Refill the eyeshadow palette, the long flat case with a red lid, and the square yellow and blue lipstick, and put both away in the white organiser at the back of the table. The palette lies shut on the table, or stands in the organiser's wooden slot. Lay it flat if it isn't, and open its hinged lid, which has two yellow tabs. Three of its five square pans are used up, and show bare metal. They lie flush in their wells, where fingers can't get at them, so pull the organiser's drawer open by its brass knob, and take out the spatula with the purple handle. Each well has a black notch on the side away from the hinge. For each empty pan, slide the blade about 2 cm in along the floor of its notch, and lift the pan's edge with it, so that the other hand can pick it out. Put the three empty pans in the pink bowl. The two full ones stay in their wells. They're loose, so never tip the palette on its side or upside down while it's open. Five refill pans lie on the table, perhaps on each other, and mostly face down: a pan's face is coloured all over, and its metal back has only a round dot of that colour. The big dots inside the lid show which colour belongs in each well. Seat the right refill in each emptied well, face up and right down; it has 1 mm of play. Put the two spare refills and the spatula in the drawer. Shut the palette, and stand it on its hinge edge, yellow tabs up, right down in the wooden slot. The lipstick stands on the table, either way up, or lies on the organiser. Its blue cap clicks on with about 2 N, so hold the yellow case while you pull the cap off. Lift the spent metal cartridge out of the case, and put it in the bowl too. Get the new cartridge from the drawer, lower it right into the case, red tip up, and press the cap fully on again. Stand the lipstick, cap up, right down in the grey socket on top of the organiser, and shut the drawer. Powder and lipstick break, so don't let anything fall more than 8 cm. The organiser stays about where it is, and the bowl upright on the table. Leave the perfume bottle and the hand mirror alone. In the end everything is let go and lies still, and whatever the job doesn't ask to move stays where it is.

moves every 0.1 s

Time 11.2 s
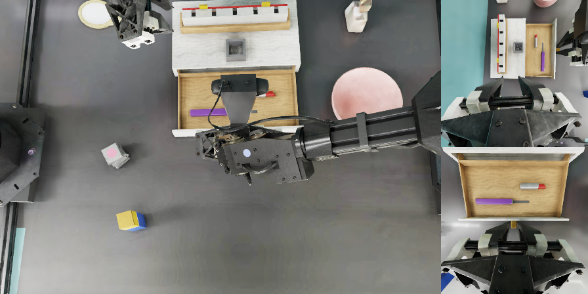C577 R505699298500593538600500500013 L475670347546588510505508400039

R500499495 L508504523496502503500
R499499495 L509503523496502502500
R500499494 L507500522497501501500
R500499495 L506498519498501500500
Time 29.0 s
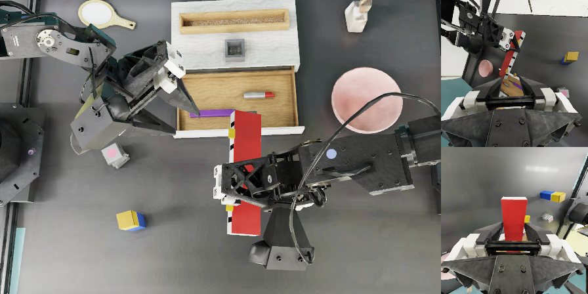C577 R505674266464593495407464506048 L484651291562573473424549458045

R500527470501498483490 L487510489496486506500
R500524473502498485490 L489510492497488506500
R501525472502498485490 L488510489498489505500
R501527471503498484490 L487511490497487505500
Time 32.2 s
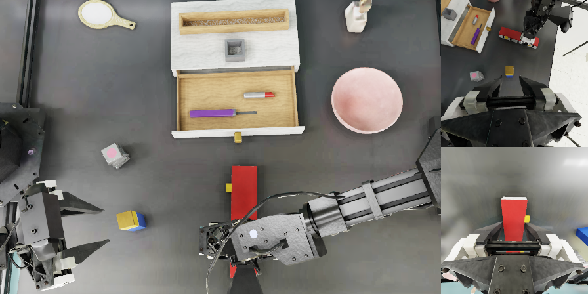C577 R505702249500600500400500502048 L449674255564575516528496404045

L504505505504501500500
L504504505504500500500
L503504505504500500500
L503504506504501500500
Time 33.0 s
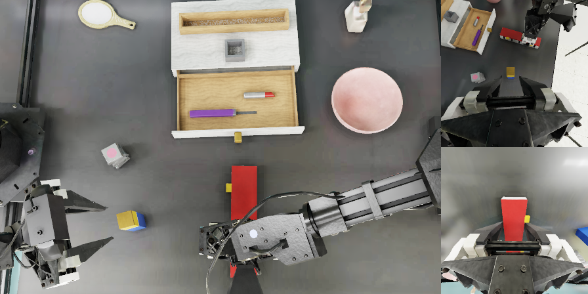C577 R505702249500600500400500502048 L450675257564575518527499404045

hold
hold
R500499499500500500519 L504506502
R500500499500500499519 L508511504
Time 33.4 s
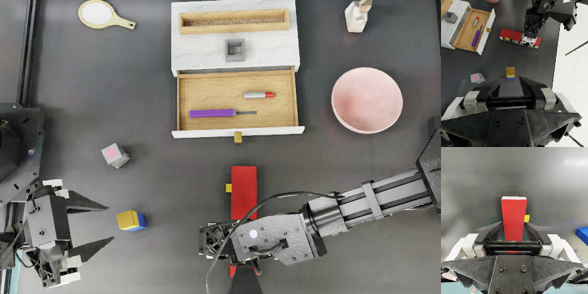C577 R505702249500600500400500502057 L451676257564575518526500404045

R500500500500500499513 L510513504500499499500
L508511503
L507508502
R501502500 L506507502
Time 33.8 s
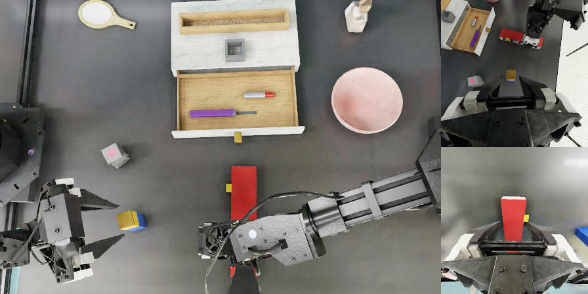C577 R505702249500600500400500502065 L454680258564574518527500404045

L505507503
L505507503
L505506502
L504505501
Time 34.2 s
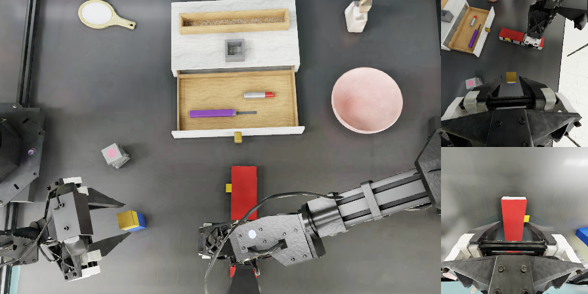C577 R505702249501600500400501502065 L456682259565574518527500404045

L502503501
hold
hold
hold
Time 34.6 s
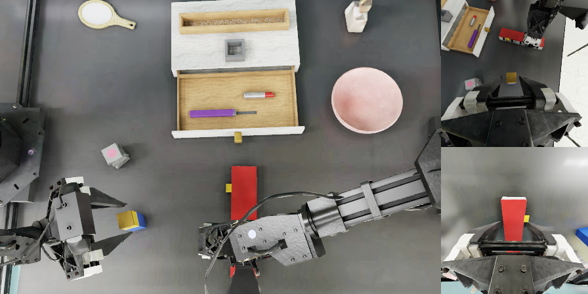C577 R505702249501600500400501502065 L456683259565574518527500404045

hold
hold
hold
L500500500499500500470
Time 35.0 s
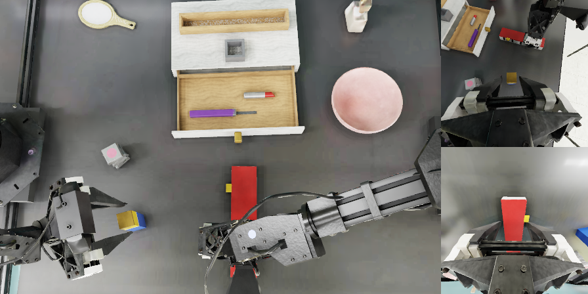C577 R505702249501600500400501502065 L456683259564574518527500404040

L500500500499500500470
L501499499500500500481
L501499499500500499490
L500499500500500499490
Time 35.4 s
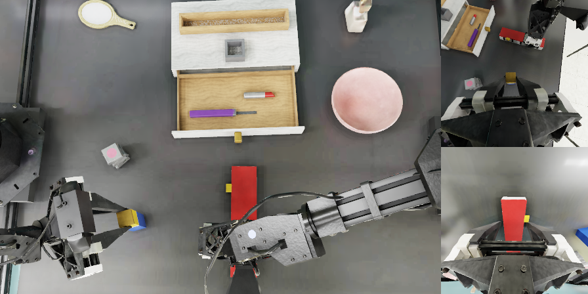C577 R505702249501600500400501502065 L456683259565574518527499404026

L500499500500500500490
hold
hold
hold
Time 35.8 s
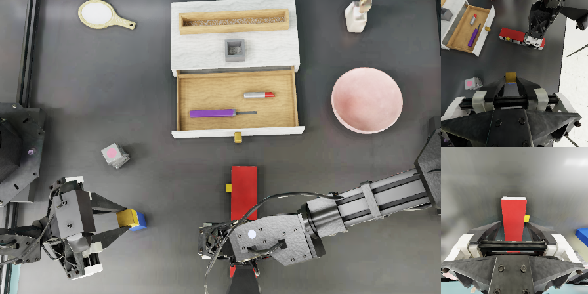C577 R505702249501600500400501502065 L456683259564574518528500404026

hold
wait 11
R500485501 L501495500494499499490
R500470501500500501500 L501491499488499499490
R499462500 L500490500487498499490
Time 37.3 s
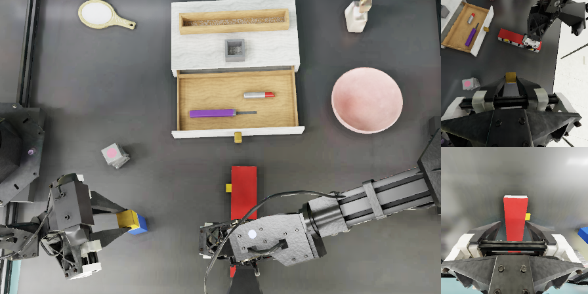C577 R506699249503600501400503502065 L457680258565575512529490405026

R498458503497499511481 L497491502485498500490
R500459507495498519481 L496489501482498499490
R503466511494498523488 L497486501480498498490
R504474514495499523500 L498485500479498498490
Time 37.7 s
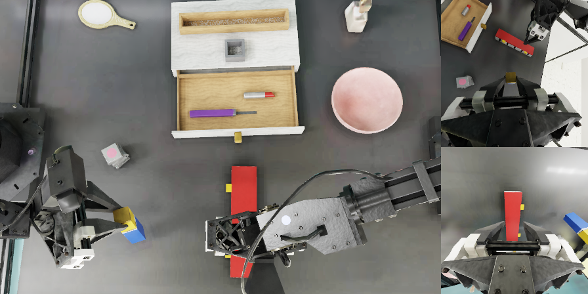C577 R506686251482598495402482500046 L457674259567574497531469410026

R505480515495499523500 L499486501480498497490
R505482515496499523500 L500487501480497497490
R505482513496498523500 L503488501480497497490
R506482513496498523500 L505488502479496497490
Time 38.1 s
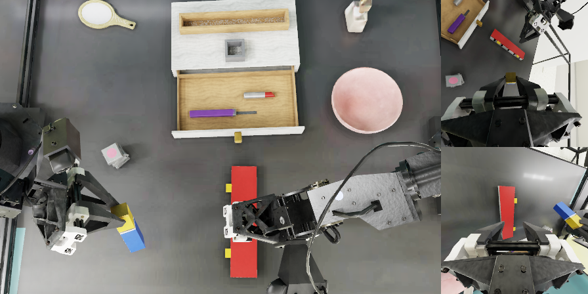C577 R507680254456589490410456499046 L458668259571568482532446422026

R507484515496499523500 L509489503479495496490
R506484515497500523500 L512490504479494495490
R506483514497500523500 L516492505480494495490
R507484513497500522500 L520493507481493494490
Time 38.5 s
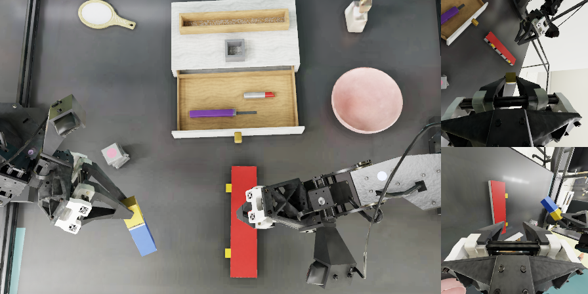C577 R509673258433573486426432499046 L463662261577557473533427440026

R507484514497500523500 L524495508481493494490
R507485514498500523500 L527497510481492495490
R507485515498501523500 L528498511481492494490
R508484515498502522500 L530496511481492492490
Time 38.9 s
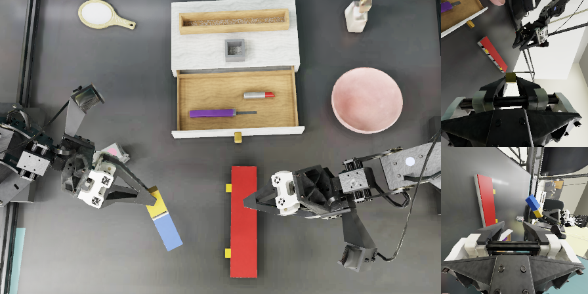C577 R511667262415551484449414499046 L473660265584545469532413461026

R508484515498502522500 L532494512482492490490
R508484515499502522500 L533493512483492489490
R508485515500502522500 L535490513484491487490
R508485515500502522500 L535489512486491486490
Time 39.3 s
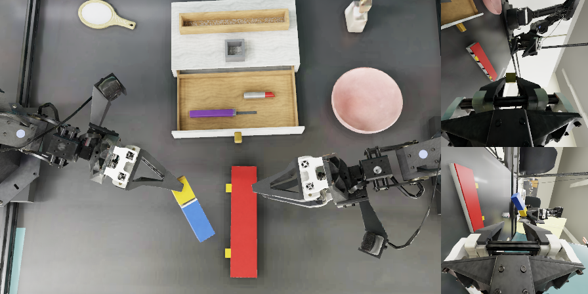C577 R512659267404525485475403500046 L483659270591528471524405482026

R506493511500502514500 L525491509490493489490
R503497509500502511500 L522491508492494489490
R501499507500502509500 L521492509494494490490
R501499508500502509500 L521492509495494490490
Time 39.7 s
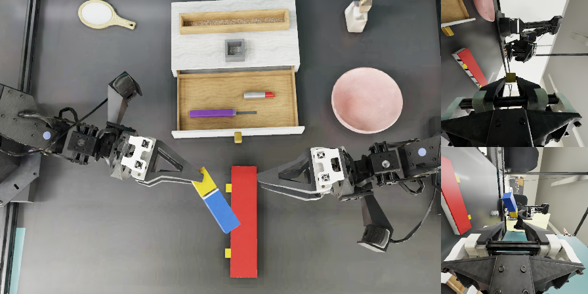C577 R513654269401508487492400500046 L491657272596516475514401493026

R501501508500501508500 L517492508495495491490
R499505506500501504500 L514493506496496492490
R497507503 L512493505497496492490
R495508501500500500500 L510495504498496493490
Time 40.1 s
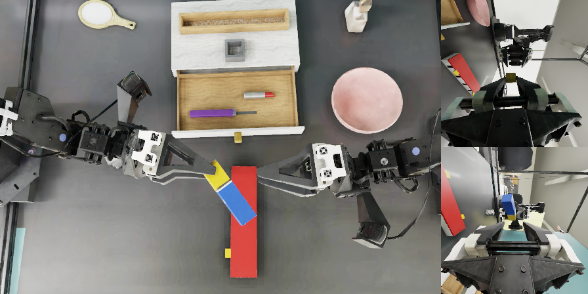C577 R512653271401502488498400499046 L495656275598508480507400498026

R494506500 L510494503498497493490
R493503501 L509494501498497494490
R492503501499501501500 L509495501499498494490
R494503502 L506494499499499495490
